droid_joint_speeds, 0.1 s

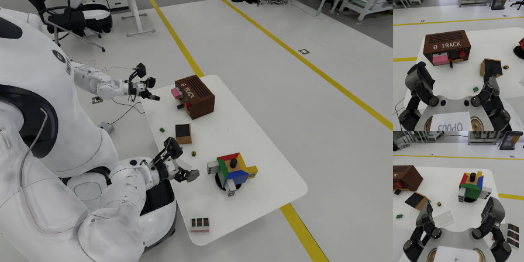R joints -15 -33 -50 -120 27 44 -65, 403 -219 228, 95 14 -27, 14 -99 -3, 120. L joints 112 -42 -62 -119 53 33 2, 399 240 220, 95 -10 -29, -10 -99 0, 120. Camera 281 -559 865, 24 57 -78, 92 -39 0

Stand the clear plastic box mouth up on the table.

[0.08, -0.05, -0.11, -0.01, 0.06, -0.05, -0.04, 0.00, 0.00, 0.00, 0.00, 0.00, 0.00, 0.00, 0.00, 0.00]
